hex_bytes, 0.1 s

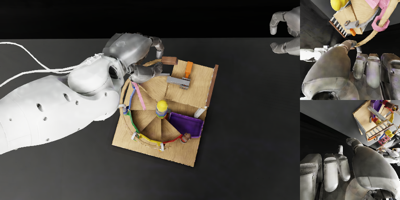R 308 780 316, -26 97 2, -8 0 -100, 23, tips -48 -78 195, -44 -108 195, -26 -77 96, -8 -80 90, 10 -86 79. L 26 766 254, 55 83 3, -7 1 100, 6, tips -42 88 188, -41 100 188, -25 79 99, -6 81 93, 14 87 84. Camera 1030, 0 98 20, 100 0 0

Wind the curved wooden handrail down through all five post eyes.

800800800800800800BB28008008008008008008008008008008008008008008008137F97FC7E57FE7DCFFF800800800800800800800800800800800800800800800
